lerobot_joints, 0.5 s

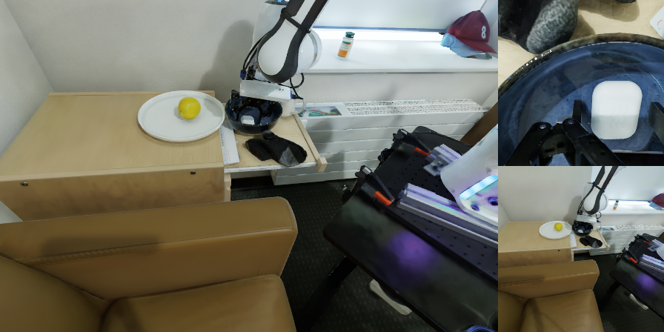R joints 9 43 4 -118 5 169 47, 578 151 -18, 10 11 -99, 66 74 15, 65. Camera 125 623 465, 46 -51 -73, -69 -72 7
{"j1.pos": 8.9, "j2.pos": 43.5, "j3.pos": 4.2, "j4.pos": -117.8, "j5.pos": 5.0, "j6.pos": 168.6, "j7.pos": 47.0, "grip.pos": 76}

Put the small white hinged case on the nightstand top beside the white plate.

{"j1.pos": 8.7, "j2.pos": 43.6, "j3.pos": 4.4, "j4.pos": -117.7, "j5.pos": 5.0, "j6.pos": 168.5, "j7.pos": 45.5, "grip.pos": 29}
